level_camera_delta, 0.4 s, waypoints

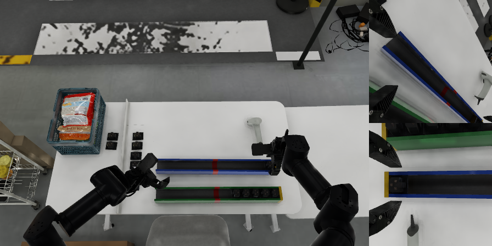R 384 1295 423, 0 100 0, 1 0 100, 72. L -116 1280 392, 46 79 41, 67 -1 -74, 94. Camera 1362, -1 90 45, 100 1 0

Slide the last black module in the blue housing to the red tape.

R500500500500500500499 L559511527501543501500
